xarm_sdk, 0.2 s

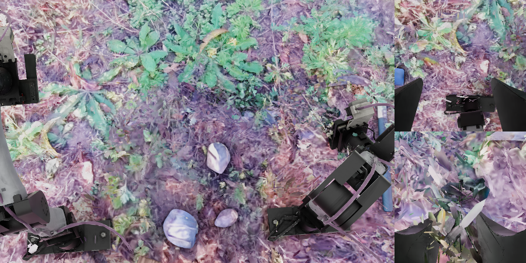R 247 -414 207, 86 26 -43, 26 -96 -7, 41. L 271 360 489, 44 2 -90, 2 -100 -1, 87. Camera -184 -3 1472, 33 -3 -94, -8 -100 0
right.set_servo_cartesian([247.1, -414.1, 206.6, -170.2, -64.1, 6.1])
right.set_gripper_position(396)
left.set_servo_cartesian([271.1, 359.6, 488.5, -179.1, -26.1, 0.6])
left.set_gripper_position(850)

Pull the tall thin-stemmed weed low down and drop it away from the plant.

right.set_servo_cartesian([246.0, -430.1, 209.0, -176.8, -63.7, 9.2])
right.set_gripper_position(725)
